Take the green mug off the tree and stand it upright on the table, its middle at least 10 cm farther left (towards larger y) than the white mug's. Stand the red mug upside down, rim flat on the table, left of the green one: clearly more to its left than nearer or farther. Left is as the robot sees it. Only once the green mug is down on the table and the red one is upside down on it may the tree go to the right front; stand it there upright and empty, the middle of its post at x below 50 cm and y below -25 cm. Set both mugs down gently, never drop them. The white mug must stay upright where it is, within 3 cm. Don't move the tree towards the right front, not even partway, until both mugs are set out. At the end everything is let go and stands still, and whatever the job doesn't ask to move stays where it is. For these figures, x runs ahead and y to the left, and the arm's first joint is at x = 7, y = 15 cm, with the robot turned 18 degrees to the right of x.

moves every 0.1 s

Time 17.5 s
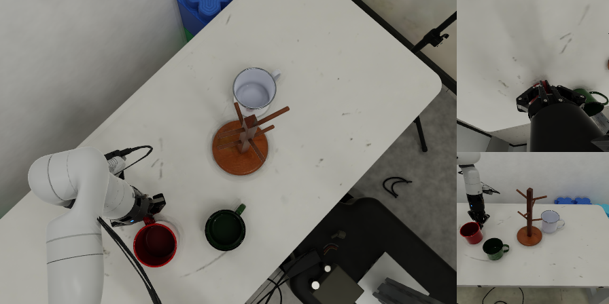C582 R452721240509598480592500540014e462612183

R507473482
R509472479
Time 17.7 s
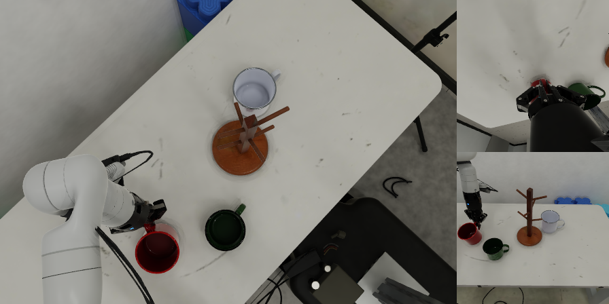C582 R454714235509598480592500540014e462608178

R510473476
R511476474
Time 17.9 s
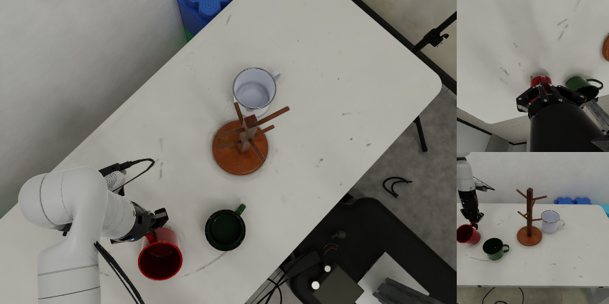C582 R456709230509598480592500540014e463605172

R512480472
R513482470
